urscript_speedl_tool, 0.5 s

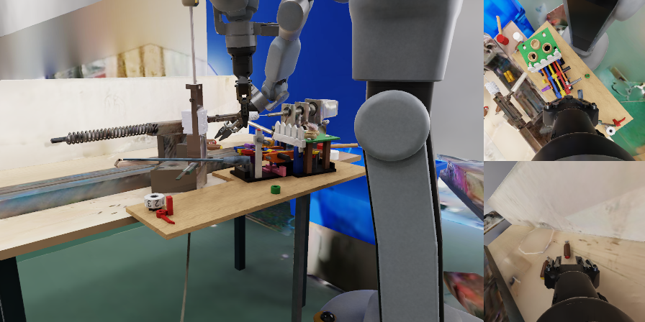R -92 276 1468, -75 66 -3, 29 38 88, 45. L 9 143 948, 5 99 9, -1 9 -100, 0. Camera 307, 0 25 97, 100 0 0

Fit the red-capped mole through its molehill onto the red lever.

speedl(in_tool([0.001, -0.001, 0.025, 0.00, 0.00, 0.00]), a=5) # right
rq_move(144) # right
speedl(in_tool([0.000, 0.000, 0.000, 0.00, 0.00, 0.00]), a=5) # left
rq_move(255) # left
